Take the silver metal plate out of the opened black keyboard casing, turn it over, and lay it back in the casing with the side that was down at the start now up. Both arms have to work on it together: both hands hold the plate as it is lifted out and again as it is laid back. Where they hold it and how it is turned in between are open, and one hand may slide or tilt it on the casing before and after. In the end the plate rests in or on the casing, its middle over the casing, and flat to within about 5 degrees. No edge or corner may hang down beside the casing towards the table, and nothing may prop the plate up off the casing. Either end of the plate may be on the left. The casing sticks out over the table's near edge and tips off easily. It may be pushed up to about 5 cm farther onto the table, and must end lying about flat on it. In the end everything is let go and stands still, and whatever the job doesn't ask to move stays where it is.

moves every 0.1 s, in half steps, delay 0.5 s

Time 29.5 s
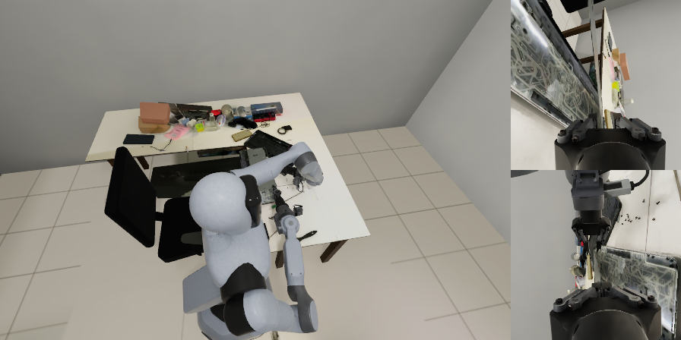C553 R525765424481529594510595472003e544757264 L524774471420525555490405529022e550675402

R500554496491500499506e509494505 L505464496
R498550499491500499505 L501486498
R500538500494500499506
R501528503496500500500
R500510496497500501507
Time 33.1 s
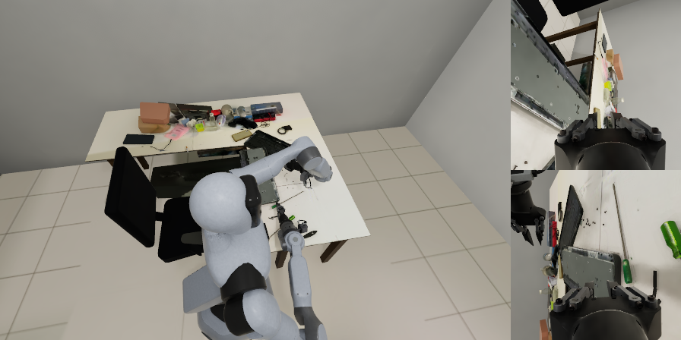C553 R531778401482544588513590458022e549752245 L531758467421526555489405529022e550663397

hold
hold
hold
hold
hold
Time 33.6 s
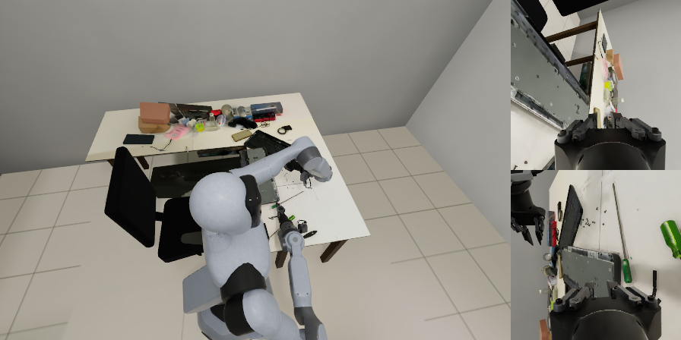C553 R531778401482544588513590458022e549752245 L531758467421526555489405529022e550663397

hold
hold
hold
hold
hold
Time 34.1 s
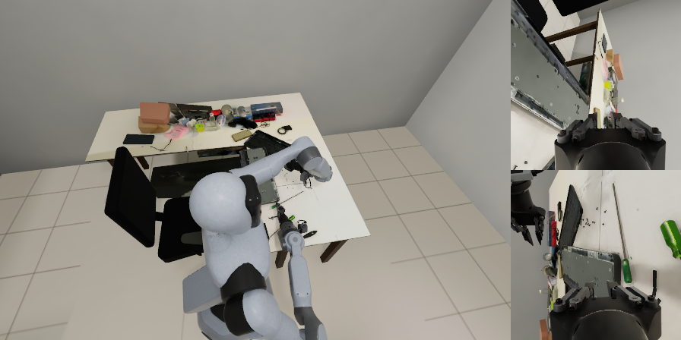C553 R531778401482544588513590458022e549752245 L531758467421526555489405529022e550663397

done
